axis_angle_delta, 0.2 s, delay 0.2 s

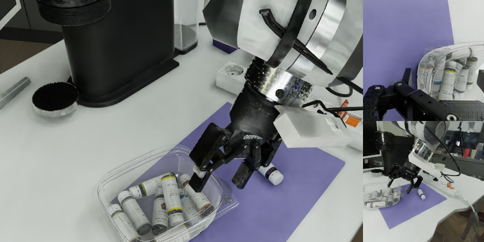R 490 67 75, 13 49 -87, 23 83 50, 89. Camera 237 426 619, 49 -54 -68, -74 -67 0

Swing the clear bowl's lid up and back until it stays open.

position: 0.7 1.9 -0.5; rotation: -0.53 -0.65 0.54 0.2
